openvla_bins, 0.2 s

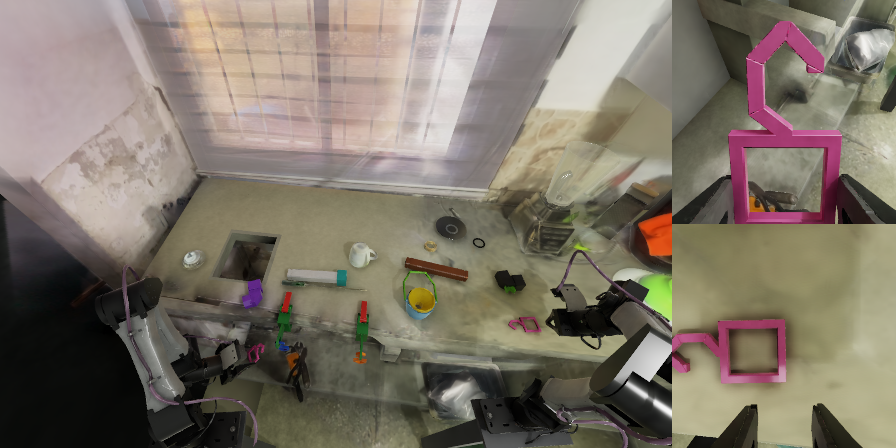R 610 275 810, 0 34 94, 100 0 0, 24. L -276 421 923, 76 4 65, 41 74 -54, 44. Camera 875, 0 -64 -77

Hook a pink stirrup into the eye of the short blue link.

128 128 128 128 128 128 69 146 124 141 143 137 142 94
